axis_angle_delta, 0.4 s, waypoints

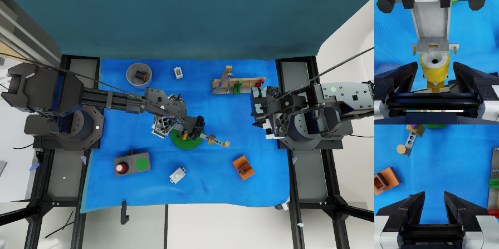R -13 -211 202, -1 34 -94, 100 5 0, 28. L 17 105 103, 14 33 -93, -91 41 0, 55. Camera -167 21 772, 23 -2 -97, 0 -100 2

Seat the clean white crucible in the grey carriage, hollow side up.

right position: -0.1 0.0 -0.1; rotation: -0.45 -0.14 -0.88 0.4; gripper: 2.8
left position: 0.0 0.0 4.0; rotation: -0.74 -0.67 0.03 0.4; gripper: 5.6
